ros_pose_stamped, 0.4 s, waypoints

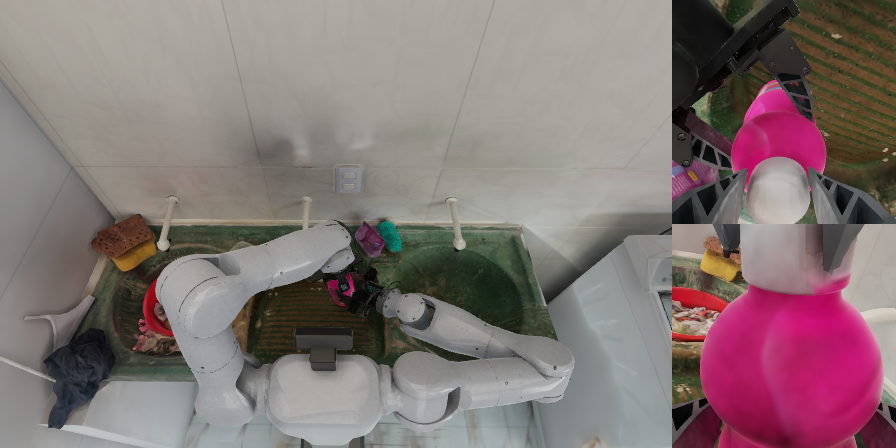R 344 -28 189, 55 78 -30, 84 -49 24, 59. L 324 -22 267, 23 -7 -97, -37 92 -15, 33. Camera -178 -30 1237, 57 1 -82, 1 -100 -1
right_pose: {position: {x: 0.3437, y: -0.0281, z: 0.1893}, orientation: {x: -0.663, y: -0.459, z: -0.554, w: 0.206}}
right_gripper: {position: 0.0594}
left_pose: {position: {x: 0.3236, y: -0.0225, z: 0.2668}, orientation: {x: -0.194, y: 0.974, z: -0.058, w: 0.104}}
left_gripper: {position: 0.0333}

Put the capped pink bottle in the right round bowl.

right_pose: {position: {x: 0.3446, y: -0.0290, z: 0.1885}, orientation: {x: -0.663, y: -0.459, z: -0.555, w: 0.206}}
right_gripper: {position: 0.0187}
left_pose: {position: {x: 0.3238, y: -0.0225, z: 0.2671}, orientation: {x: -0.187, y: 0.975, z: -0.058, w: 0.104}}
left_gripper: {position: 0.0558}
